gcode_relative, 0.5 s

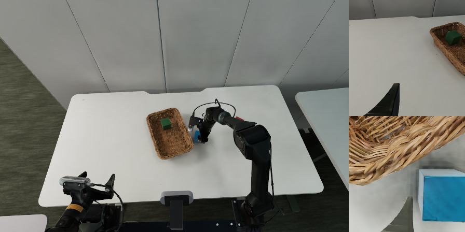R 383 -149 55, 3 16 -99, 97 -25 -1, 78. L 106 280 293, 86 -14 -49, -15 -99 2, 101. Camera -91 -4 980, 54 0 -84, -4 -100 -2

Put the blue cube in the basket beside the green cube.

T1 G91 G1 X0.4 Y2.3 Z-14.8 A0.0 B0.0 C0.0 S77.5
